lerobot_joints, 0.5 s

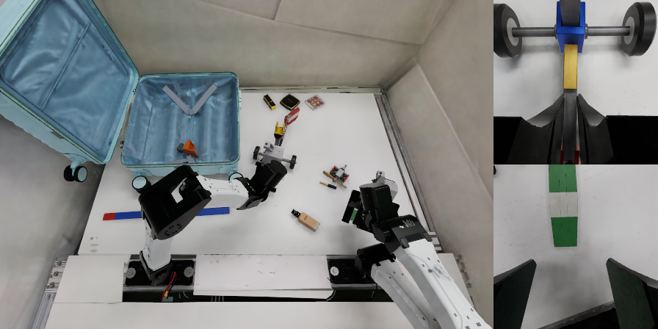R joints 13 32 24 -52 21 30, 149 -318 60, 55 -24 -80, -38 -92 1, 81. L joints -56 112 58 15 -30 -22, 324 -36 28, 79 -27 -54, -33 -94 -1, 14. Camera -115 39 850, 51 0 -86, -1 -100 -1
{"right_j1.pos": 13.3, "right_j2.pos": 31.5, "right_j3.pos": 24.1, "right_j4.pos": -51.6, "right_j5.pos": 20.9, "right_j6.pos": 29.9, "right_grip.pos": 85, "left_j1.pos": -56.3, "left_j2.pos": 111.5, "left_j3.pos": 57.9, "left_j4.pos": 14.8, "left_j5.pos": -29.9, "left_j6.pos": -21.7, "left_grip.pos": 15}

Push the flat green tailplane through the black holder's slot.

{"right_j1.pos": 13.5, "right_j2.pos": 31.8, "right_j3.pos": 24.7, "right_j4.pos": -47.8, "right_j5.pos": 21.7, "right_j6.pos": 29.3, "right_grip.pos": 85, "left_j1.pos": -56.3, "left_j2.pos": 111.5, "left_j3.pos": 57.9, "left_j4.pos": 14.8, "left_j5.pos": -29.9, "left_j6.pos": -21.7, "left_grip.pos": 0}
